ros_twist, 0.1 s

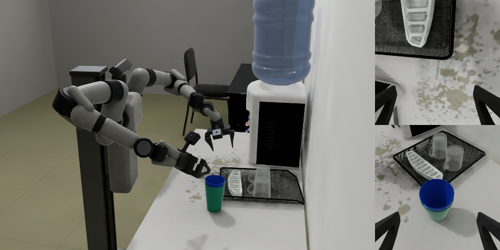R 382 -259 216, 58 64 -50, 74 -67 0, 88. L 457 125 134, 24 -6 -97, -97 0 -24, 87. Base. Camera 487 -1619 873, -10 93 -34, 99 11 0

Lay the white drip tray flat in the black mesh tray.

right_twist: {linear: {x: 0.000, y: 0.000, z: 0.000}, angular: {x: 0.00, y: 0.00, z: 0.00}}
right_gripper: {position: 0.088}
left_twist: {linear: {x: 0.000, y: 0.059, z: 0.048}, angular: {x: -0.04, y: -0.15, z: -0.05}}
left_gripper: {position: 0.088}
cmd_vel: {linear: {x: 0.000, y: 0.000}, angular: {z: 0.00}}
